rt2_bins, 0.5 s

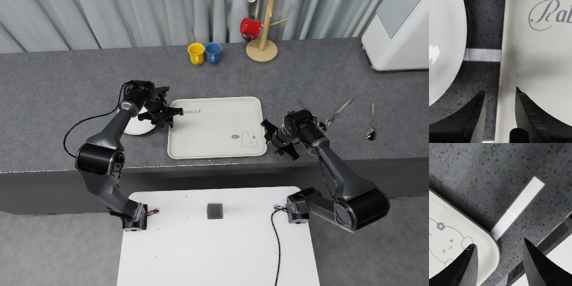R 189 -220 60, 17 8 -98, -79 -58 -19, 38. L 313 170 48, 4 -13 -99, 2 -99 13, 29. Camera -188 -5 840, 46 0 -89, -5 -100 -2

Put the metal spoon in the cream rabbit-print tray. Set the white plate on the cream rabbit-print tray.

0 142 72 129 124 127 60 144 126 154 136 118 121 151 178
